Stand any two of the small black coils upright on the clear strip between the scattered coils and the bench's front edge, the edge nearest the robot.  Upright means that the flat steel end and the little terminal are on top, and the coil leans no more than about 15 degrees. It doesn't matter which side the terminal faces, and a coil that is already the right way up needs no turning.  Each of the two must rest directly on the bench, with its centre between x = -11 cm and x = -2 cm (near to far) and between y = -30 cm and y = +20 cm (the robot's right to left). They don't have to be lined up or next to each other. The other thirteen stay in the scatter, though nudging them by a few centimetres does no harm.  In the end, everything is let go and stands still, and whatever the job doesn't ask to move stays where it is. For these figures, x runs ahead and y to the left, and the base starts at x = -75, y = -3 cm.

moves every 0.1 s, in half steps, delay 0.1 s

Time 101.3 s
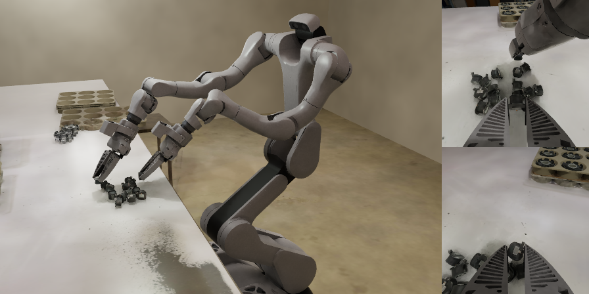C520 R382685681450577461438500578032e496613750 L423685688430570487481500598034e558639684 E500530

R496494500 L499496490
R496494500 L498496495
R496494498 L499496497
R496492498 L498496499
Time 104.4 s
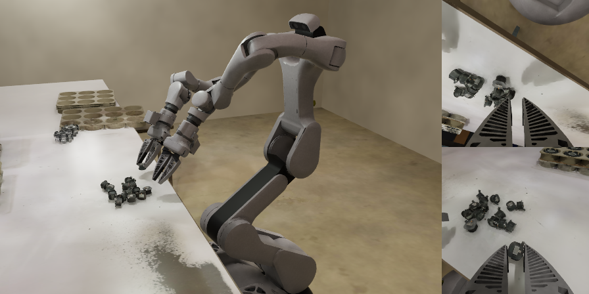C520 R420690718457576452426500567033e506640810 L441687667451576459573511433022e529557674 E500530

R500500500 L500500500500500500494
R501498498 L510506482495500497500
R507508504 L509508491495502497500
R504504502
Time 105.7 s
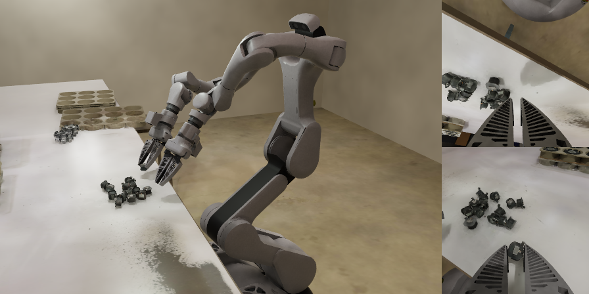C520 R421690718457576452426500567033e507640813 L441687668450576459571510431032e529556677 E500530

R515528515e508488548 L485488549491530491521
R511530517e504484548 L479490559492530493500
R499524518 L480494553492530493500
R500520512 L483496539490528492500
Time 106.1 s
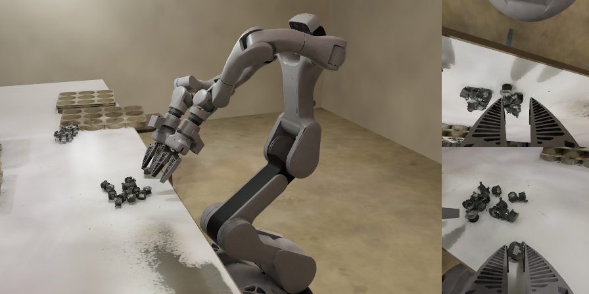C520 R423694719458576451425501566033e508639818 L438685678447577465558503418052e529553680 E500530

R501518507 L489496519494516494500
R500516504 L494496506e499500493
R498510504502500501523e495490513 L496496500e501504487
R498504504502500501523e493490512
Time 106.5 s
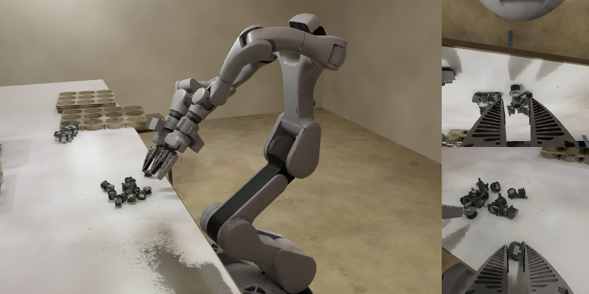C520 R424698720458576451425501566037e509639820 L437685682445577468549499413052e529552682 E500530

R490496506501500503514
R492494502
R495496502
R496498503
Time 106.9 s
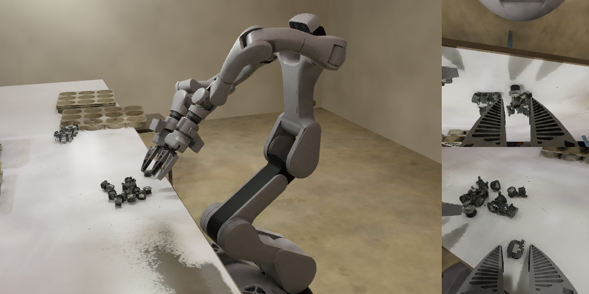C520 R424698720458576451425501566054e509638822 L436685682445578468549499413052e529553681 E500530

R496498503
R503478506
R509460512
R510472510
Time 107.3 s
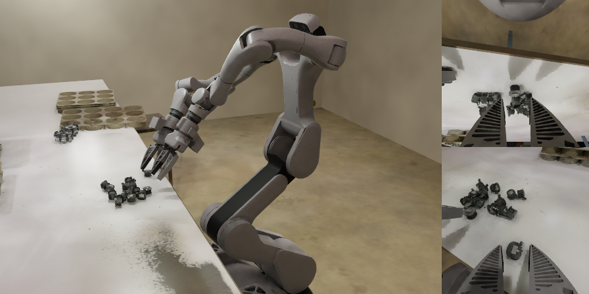C520 R424693721457576451425500566054e508637823 L437685681446578468550499413052e529553681 E500530

R513480509
R513478509e487478523
R510478510e485472528
R500476512
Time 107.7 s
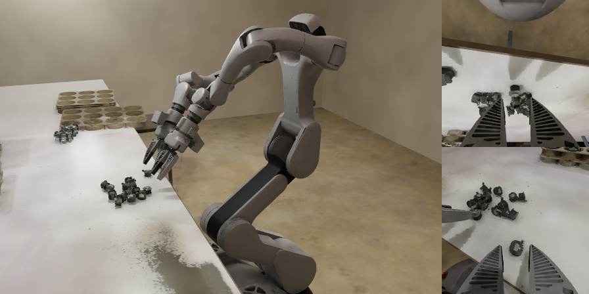C520 R426689723458577451425501566054e507635825 L437685681446578468550499413052e529553681 E500530

R499478506
R503484504
R505488503e489478517
R506488506e487474520 Le500504488
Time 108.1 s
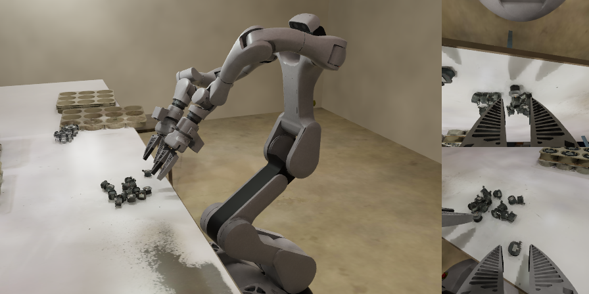C520 R427686724458577451425501566054e506632828 L437685681446578468550499413052e529553680 E500530

R496482507 Le500506488
R498484504 L502502496
R500490500
R500496500
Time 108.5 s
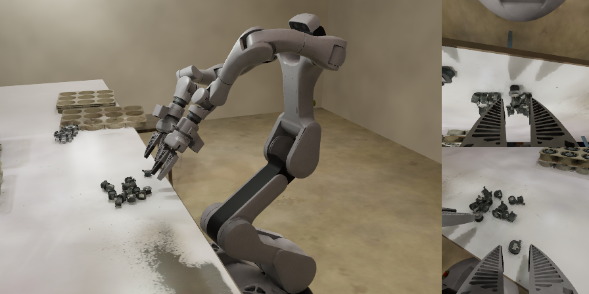C520 R427684725457576451425500566054e505630830 L437685681446578468550499413052e529553679 E500530

hold
hold
hold
hold
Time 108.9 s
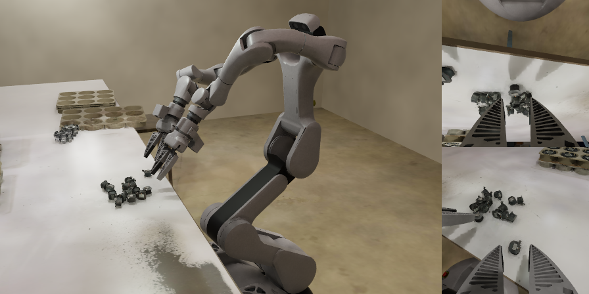C520 R427684725457576451425500566054e505630830 L436685681446578468550499413052e529555680 E500530

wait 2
L485522494501486503500
L471542486501474503500
L469548485502480501500
L473544487502492501500
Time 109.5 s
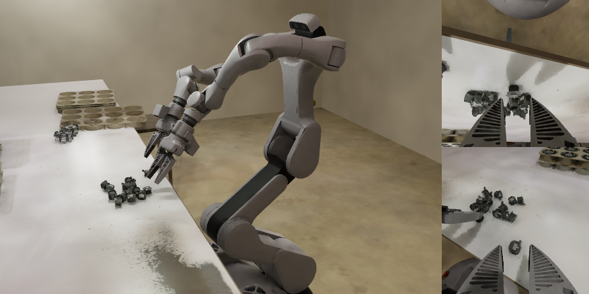C520 R427684725457576451425500566054e505629830 L432690679448577462559500419052e527561682 E500530

L480536487
L484528491e498538492
L486520492e498530487
L493520487
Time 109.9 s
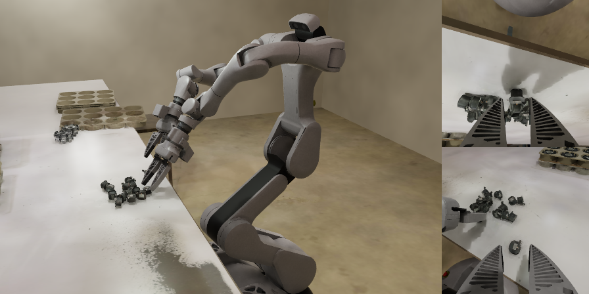C520 R427684725457576451425500566054e505629830 L428696677448577462559500420052e526568683 E500530

L496510491500500500495
L496504498500500500495
L498502499500500500493
L498500499500500500493
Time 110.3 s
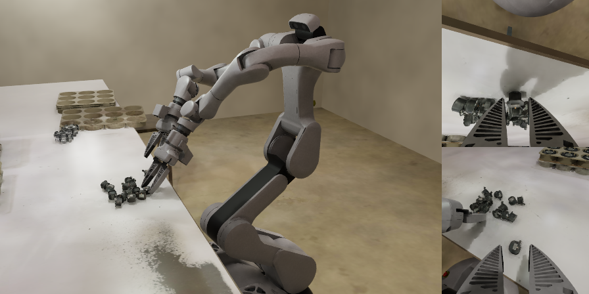C520 R427684725457576451425500566054e505629830 L428697676449577462560500420045e526570682 E500530

L498500499500500500493
L498500499500500500493
L498498499500500500493
L498500499500500500493
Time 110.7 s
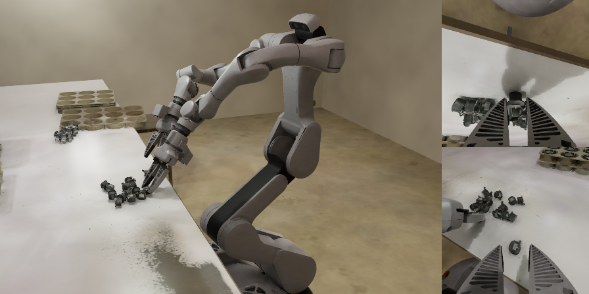C520 R427684725457576451425500566054e505629830 L428697676449577462559500420037e526570682 E500530

L498500499500500500495
L498500499500500500495
L502486501500500500507
L504474500
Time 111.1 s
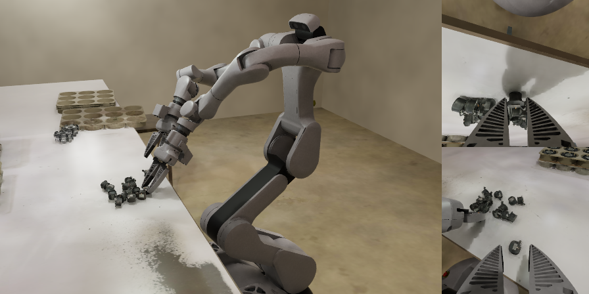C520 R427684725457576451425500566054e505629830 L428697676449577462559500419037e526569682 E500530

L514460503
L522454505
L512468502
L501484498e503494486
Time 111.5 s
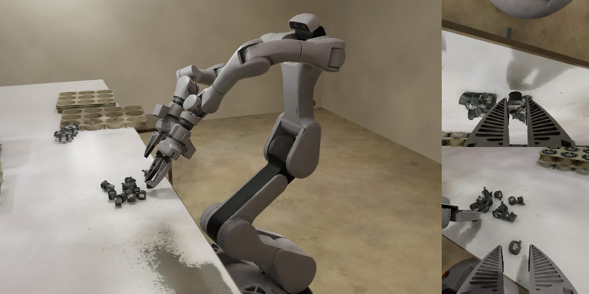C520 R427684725457576451425500566054e505629830 L431690678449577463559500419037e527564680 E500530

L499494497e501504489
L503502499
L503502499
hold
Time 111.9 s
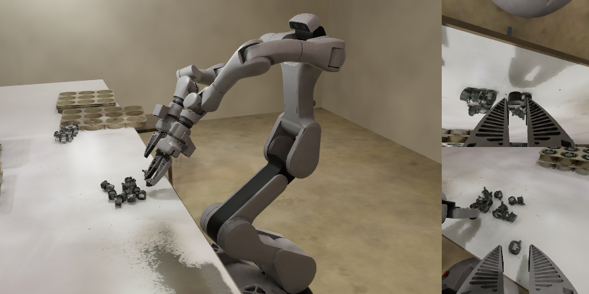C520 R427684725457576451425500566054e505629830 L431689677449577462559500420037e527564679 E500530

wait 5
L517508511
L534516521
L529526518
L518534510
L509530505
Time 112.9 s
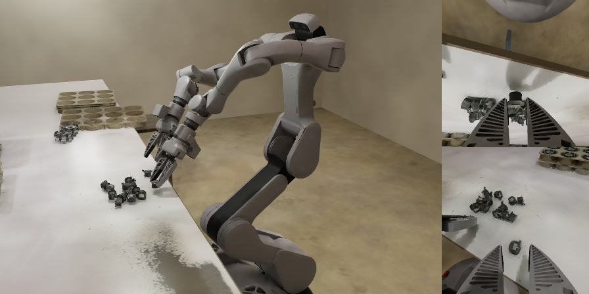C520 R427684725457576451425500566054e505629830 L437694680449577462559500420037e527565679 E500530

L503522504
L496510500500498500519
L496502500500498500519
L498500499500500500512
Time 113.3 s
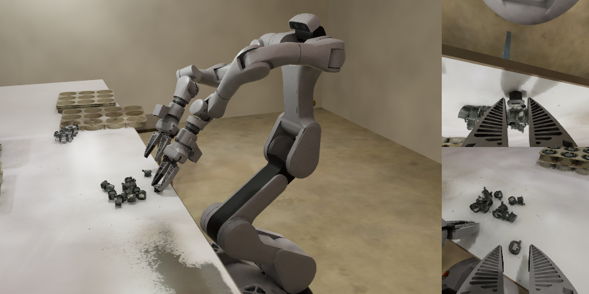C520 R427684725457576451425500566054e505629830 L437697681449577462560500420053e526568680 E500530

Le499506493
hold
hold
hold
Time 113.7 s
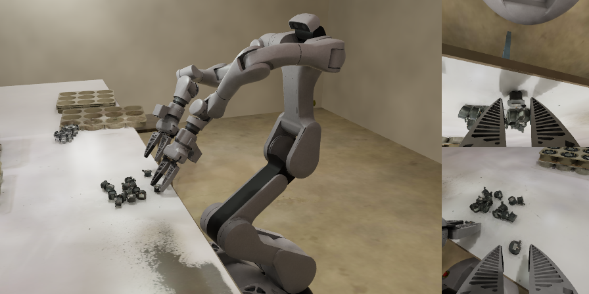C520 R427684725457576451425500566054e505629830 L437697681449577462560500420054e527568679 E500530

L506478506
L513456509
L516426513
L520412513
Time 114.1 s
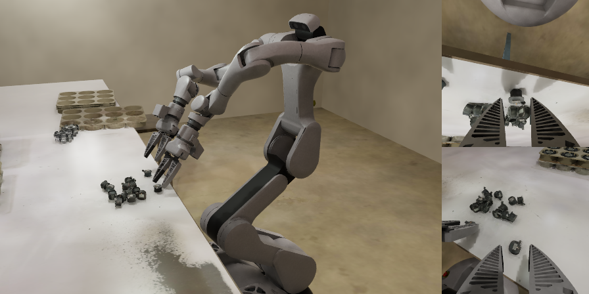C520 R427684725457576451425500566054e505629830 L440690683450578463559499419054e527563679 E500530

L510438508
L499474497
L496494495
L497496496
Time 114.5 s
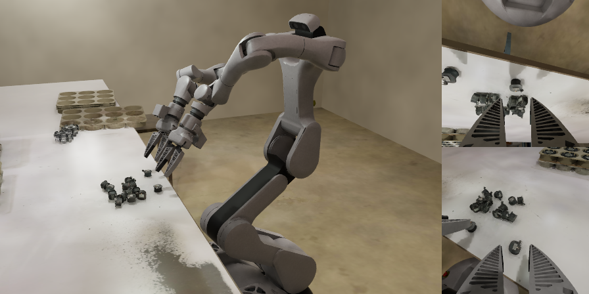C520 R427684725457576451425500566054e505629830 L442683685449578462559499419054e529557677 E500530

L497496496
L497496496
L496496498
L498496499
hold
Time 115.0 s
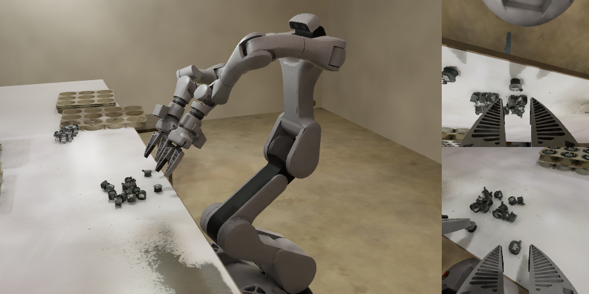C520 R427684725457576451425500566054e505629830 L442683684450578462560500420054e529557677 E500530

hold
hold
hold
hold
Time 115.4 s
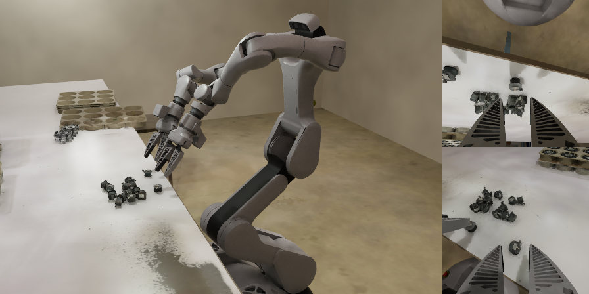C520 R427684725457576451425500566054e505629830 L442683684449578462560500420054e529557677 E500530

hold
hold
hold
hold
